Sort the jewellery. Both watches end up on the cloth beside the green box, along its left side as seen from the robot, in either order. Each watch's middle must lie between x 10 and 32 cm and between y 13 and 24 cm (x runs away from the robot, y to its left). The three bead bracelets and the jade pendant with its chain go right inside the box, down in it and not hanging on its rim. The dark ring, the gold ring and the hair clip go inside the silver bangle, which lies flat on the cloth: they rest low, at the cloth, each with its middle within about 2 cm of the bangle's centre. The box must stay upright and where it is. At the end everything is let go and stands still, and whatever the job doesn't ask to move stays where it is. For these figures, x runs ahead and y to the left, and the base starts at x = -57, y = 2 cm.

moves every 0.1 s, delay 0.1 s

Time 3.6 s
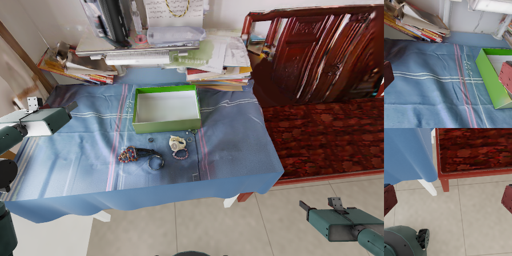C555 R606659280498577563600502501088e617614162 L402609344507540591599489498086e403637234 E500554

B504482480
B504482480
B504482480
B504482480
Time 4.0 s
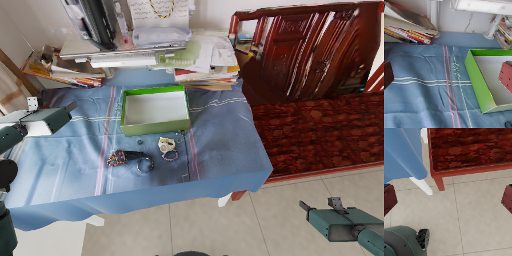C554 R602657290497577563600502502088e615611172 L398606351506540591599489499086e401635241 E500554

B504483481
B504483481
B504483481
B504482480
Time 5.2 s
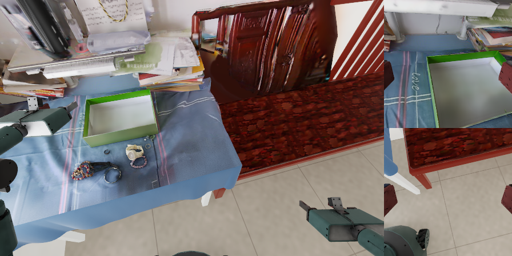C555 R601659285498577563600502501088e614613168 L398608348506540591599489498086e399637238 E500554

B502481480
B502482480
B502482481
B502482481
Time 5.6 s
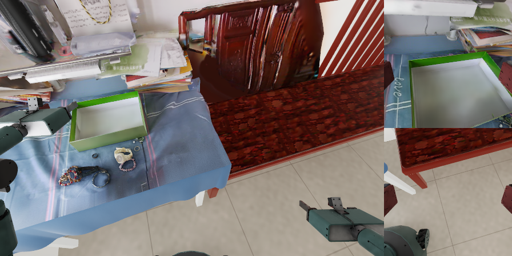C555 R603659284498577563600502501088e615613166 L399608347506540591599489498086e401637236 E500554

B502482481
B502481480
B502486486
B501491491
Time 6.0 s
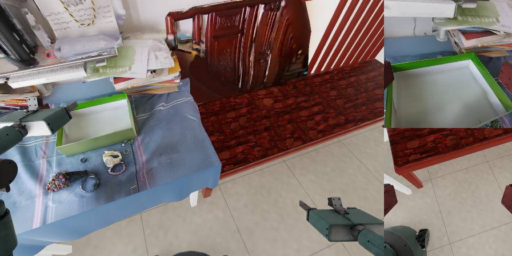C555 R597661287499577563600502500088e607615169 L394610353507540591599489497086e393639243 E500554

hold
hold
hold
hold
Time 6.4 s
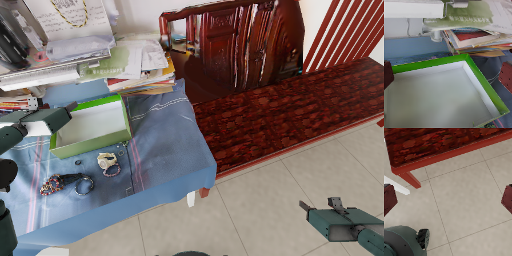C555 R602661287498577563600502501088e614615169 L398610350506540591599489498086e400639239 E500554

hold
L500502499e500500498
L497507498499500502500e495501495
L494514496497502504500e486500492
L490520493495503506500e477499489
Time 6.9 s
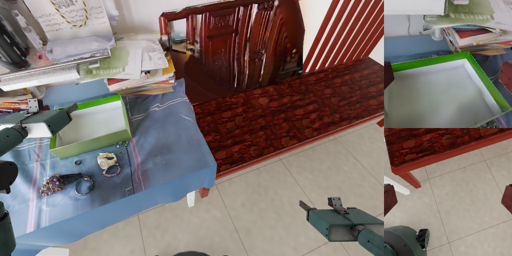C555 R602661287498577563600502501088e614615169 L397612349506541591600491498086e397639237 E500554

L486525491493504508500e470498485
L483530488492505509500e464495482
L480533485491505509500e458492478
L476535482489506511500e453487477
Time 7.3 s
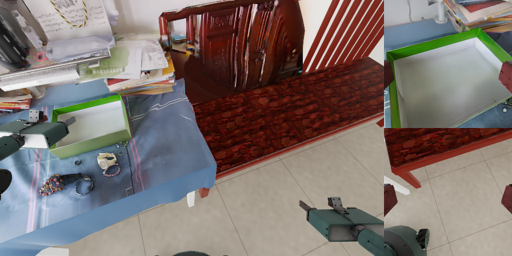C555 R602661287498577563600502501088e614615169 L391623344506551586600502492086e384637230 E500554

L472535479488507512500e450482477
L469533477488507512500e448476477
L468531475487508512500e447470478
L466528474486509512500e446463481
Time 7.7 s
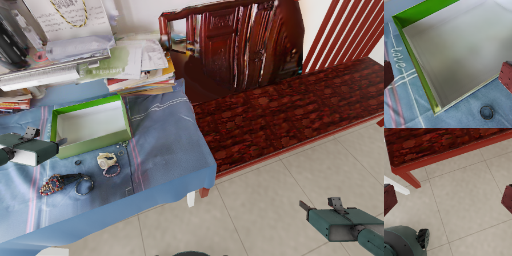C555 R602661287498577563600502501088e614615169 L376640334504569572596518478086e359626220 E500554

L466523473486509511500e447457485
L467518474486509511500e450452490
L469513476486510511500e454447497
L473508479487510511500e459444504
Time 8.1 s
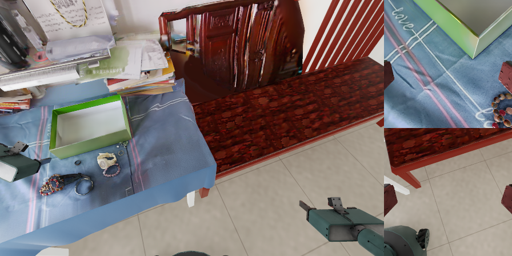C555 R602661287498577563600502501088e614615169 L364647324501581558589526463086e340609216 E500554

L479504482487510510500e464442511
L485501485486511509500e470441519
L491498489487512507500e476442525
L498496493488512506500e483445530
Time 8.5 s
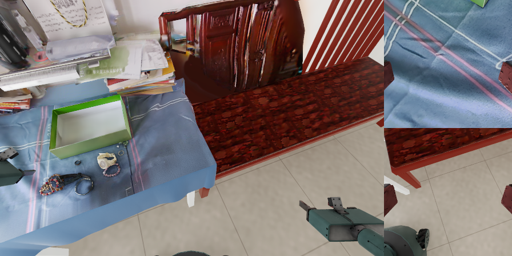C555 R602661287498577563600502501088e614615169 L355648317496591541578528444086e326585222 E500554

L506497495488512506500e490449536
L513497497489512505500e496453540
L520499497489512503500e502459542
L526501497489512502500e507465543
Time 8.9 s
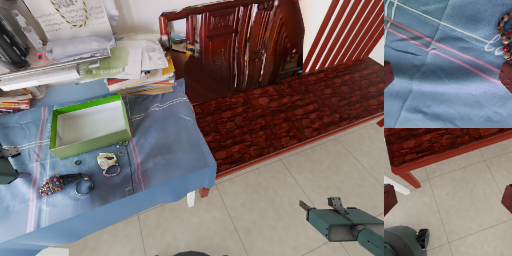C555 R602661287498577563600502501088e614615169 L358647315495596526564523427086e322563237 E500554

L530503497490511501500e510471543
L531502497491511501500e513476541
L532504495491510500500e516481538
L532505494492509499500e516486534
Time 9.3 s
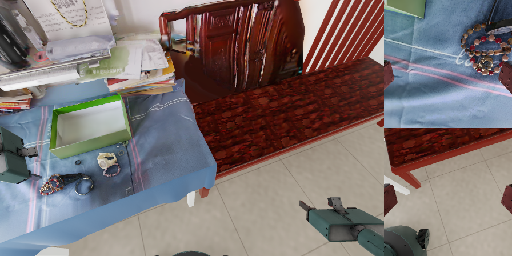C555 R602661287498577563600502501088e614615169 L371647314497599512551512415086e326551254 E500554

L531505493493508499500e516490530
L527505492494507499500e515493526
L522504493495506499500e512495520
L516503495496504499500e509498514
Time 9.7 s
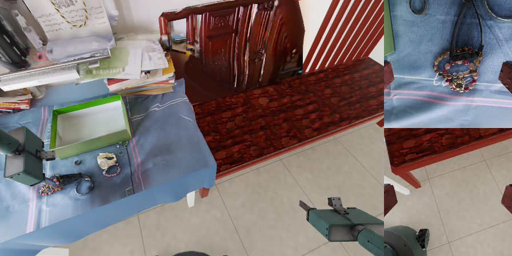C555 R602661287498577563600502501088e614615169 L383649311500600503541502409086e332547266 E500554

L509502497e505499508
L503501499e502500503
hold
hold
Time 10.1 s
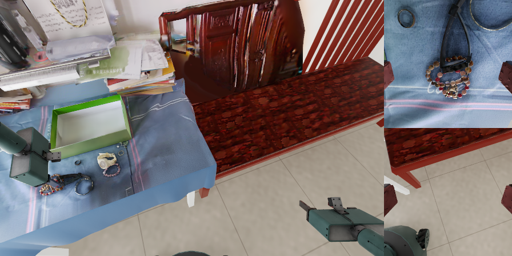C555 R602661287498577563600502501088e614615169 L387650310500600500539500408086e335546270 E500554

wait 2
L503505498500499500461
L506508497500499500461
L506509497500499500476
L505508497500498500493
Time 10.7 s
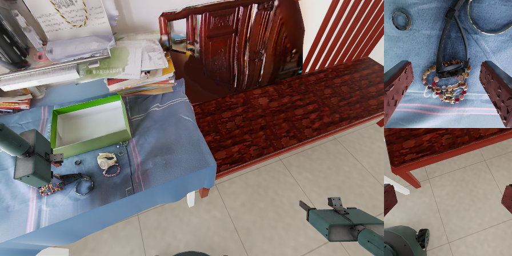C555 R602661287498577563600502501088e614615169 L388652309501600500540500409052e335547271 E500554

L503506498
L502506499
L501507500
L500507500
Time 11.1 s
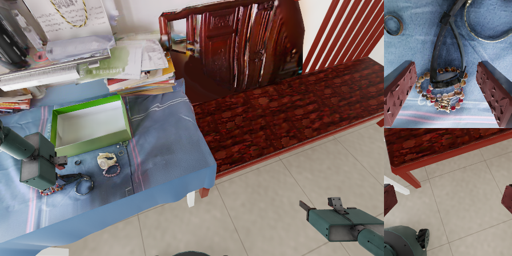C555 R602661287498577563600502501088e614615169 L390655309501600500541500409047e336548272 E500554

L499506500
L500505500
L500505500
L500505500
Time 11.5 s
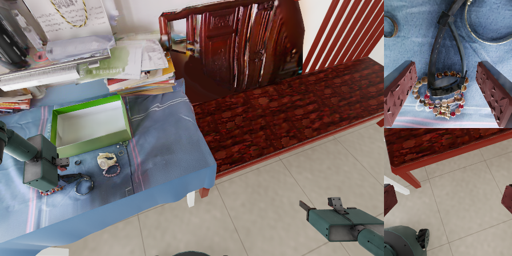C555 R602661287498577563600502501088e614615169 L390657309501600500541500409047e336549273 E500554

L500504500
L500504500
L500504500
L500504500
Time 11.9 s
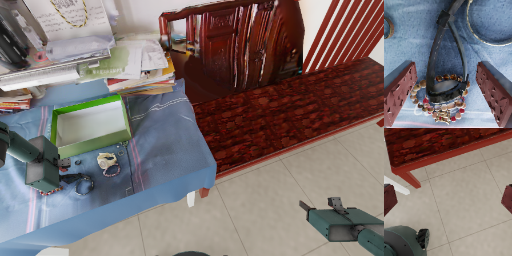C555 R602661287498577563600502501088e614615169 L390659309501600500541500409047e337550274 E500554

L500504500
L500504500
L500504500
L499505500
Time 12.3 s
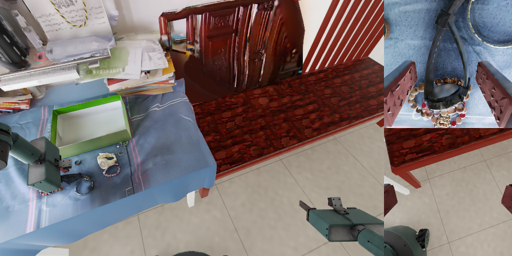C555 R602661287498577563600502501088e614615169 L390661309501600500541500409047e337551274 E500554

L499505500
L500503500
hold
hold
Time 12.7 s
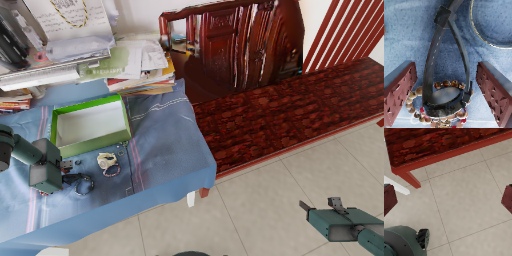C555 R602661287498577563600502501088e614615169 L390662309501600500541500409047e337552275 E500554

hold
hold
L500500500500500500460
L500500500500500500460
L500500500500500500463
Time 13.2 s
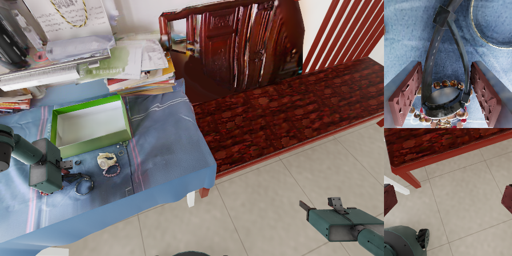C555 R602661287498577563600502501088e614615169 L390662309501600500541500409037e337552275 E500554

L500500500500500500464
L500500500500500501465
L500485500
L501470500
